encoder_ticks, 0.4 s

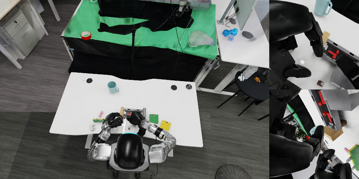R joints -34 -39 60 -3 -84 -5 -2, 300 -22 95, 55 -10 -83, 8 99 -7, 78, tips -14 38 132, -15 129 130, -48 45 63. L joints -1 28 -21 -24 22 42 -13, 257 89 107, -6 -62 -78, -100 7 3, 35, tips 5 -67 132, 5 -107 131, -40 -46 63. Camera -133 -16 1255, 51 1 -86, 5 -100 2
1661,1603,2727,2010,1088,1985,2028,78,-14,38,132,-15,129,130,-48,45,63,2041,2365,1805,1777,2296,2529,1903,35,5,-67,132,5,-107,131,-40,-46,63

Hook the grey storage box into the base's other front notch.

1739,1576,2753,1981,1021,2039,1966,95,-15,32,131,-16,134,130,-48,45,63,2041,2365,1805,1777,2296,2529,1903,40,5,-67,132,5,-106,131,-40,-46,63
